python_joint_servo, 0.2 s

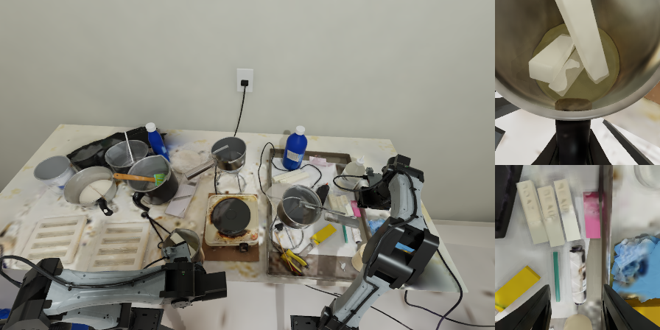R joints -27 112 102 -69 -4 -23, 377 -484 141, 20 -1 -98, -6 -100 0, 44. L joints -78 82 59 -73 -28 -107, 120 119 120, 44 18 -88, 45 -89 5, 18. Camera -65 -50 869, 64 1 -77, 4 -100 2
right.servo_j([-0.463, 1.958, 1.779, -1.212, -0.078, -0.395])
right.gripper.move(0.044)
left.servo_j([-1.360, 1.426, 1.031, -1.266, -0.481, -1.867])
left.gripper.move(0.018)

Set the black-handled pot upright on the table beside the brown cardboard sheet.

right.gripper.move(0.045)
left.servo_j([-1.362, 1.430, 1.031, -1.360, -0.620, -1.872])
left.gripper.move(0.000)
